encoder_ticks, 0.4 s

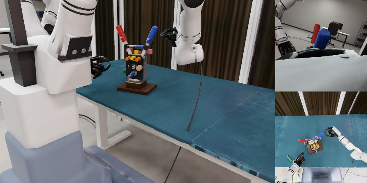R joints 60 -87 -2 -57 -80 69 80, 494 -58 285, -22 97 14, 95 18 27, 0, tips -6 103 108, -25 106 143, -24 69 86, -40 74 73, -55 78 62. L joints -64 -84 18 -125 23 78 -105, 362 153 145, 79 -58 22, 40 20 -90, 20, tips -13 96 117, 3 117 149, 10 72 83, 28 75 80, 45 79 71. Camera -314 -648 377, 70 63 -35, 67 -74 0
2728,1056,2029,1394,1137,2835,2963,0,-6,103,108,-25,106,143,-24,69,86,-40,74,73,-55,78,62,1319,1096,2250,626,2308,2930,852,20,-13,96,117,3,117,149,10,72,83,28,75,80,45,79,71

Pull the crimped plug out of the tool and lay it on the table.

2728,1056,2029,1395,1137,2835,2963,0,-6,103,109,-25,105,143,-24,69,86,-40,74,73,-55,78,62,1260,1066,2146,654,2157,2798,802,29,-13,96,117,3,117,149,10,72,83,28,75,80,45,79,71
